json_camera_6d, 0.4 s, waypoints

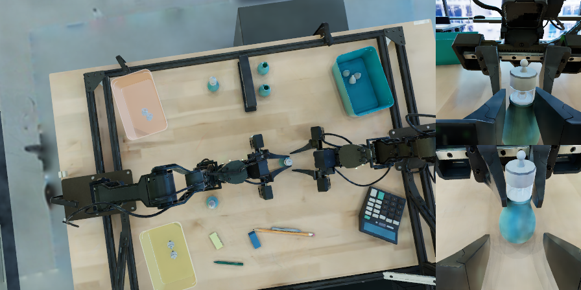R 235 48 977, -87 11 48, -10 -99 6, 46. L 198 51 949, 98 -17 12, 17 98 -4, 22. Camera 1009, 0 -6 -100
{"right": {"position": [0.235, 0.048, 0.977], "rotation": [-0.480, -0.002, -0.877, -0.100, -0.993, 0.057], "gripper": 0.046}, "left": {"position": [0.198, 0.051, 0.949], "rotation": [0.109, -0.062, -0.992, 0.171, 0.984, -0.043], "gripper": 0.022}}

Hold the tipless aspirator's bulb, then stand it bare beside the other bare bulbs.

{"right": {"position": [0.211, 0.051, 0.981], "rotation": [-0.471, -0.003, -0.882, -0.100, -0.993, 0.057], "gripper": 0.046}, "left": {"position": [0.197, 0.051, 0.949], "rotation": [0.109, -0.062, -0.992, 0.171, 0.984, -0.043], "gripper": 0.005}}
